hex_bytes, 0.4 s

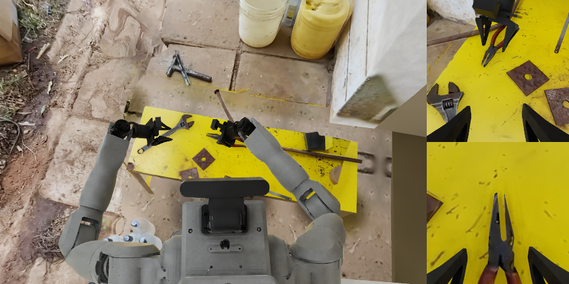R 23 1356 580, -53 83 15, 27 0 96, 60. L -199 1221 535, 83 54 13, 15 1 -99, 49. Camera 1383, -1 93 38, 100 1 0

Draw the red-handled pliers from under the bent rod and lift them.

7B57FD8738008008005C580080080080080080072C
